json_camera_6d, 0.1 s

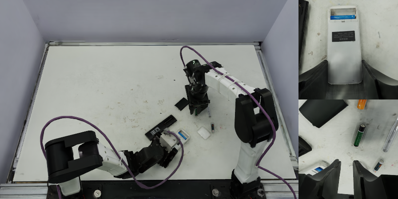R 195 46 1011, -3 44 90, 99 -8 7, 19. L 78 200 962, 66 -27 70, 67 64 -39, 54. Camera 947, 0 -51 -86
{"right": {"position": [0.195, 0.046, 1.011], "rotation": [-0.101, -0.893, 0.439, 0.994, -0.077, 0.071], "gripper": 0.019}, "left": {"position": [0.078, 0.200, 0.962], "rotation": [0.343, -0.725, -0.597, 0.667, 0.636, -0.388], "gripper": 0.054}}

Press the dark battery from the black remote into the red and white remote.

{"right": {"position": [0.206, 0.034, 1.028], "rotation": [0.042, -0.897, 0.439, 0.999, 0.042, -0.009], "gripper": 0.020}, "left": {"position": [0.061, 0.219, 0.978], "rotation": [0.428, -0.722, -0.544, 0.656, 0.662, -0.362], "gripper": 0.020}}
